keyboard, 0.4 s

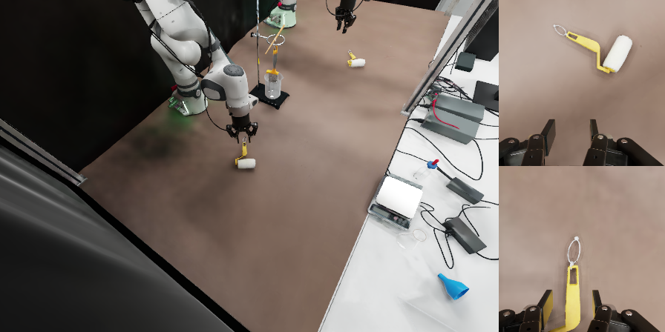R -72 808 670, 2 100 -7, 100 -2 4, 48. L 475 659 1312, 6 100 4, 42 1 -91, 43. Camera 868, -5 84 54, 100 6 0

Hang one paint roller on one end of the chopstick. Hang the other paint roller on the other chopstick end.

R> a1 r1 L> d42 f23 w15 k1 q16 j2
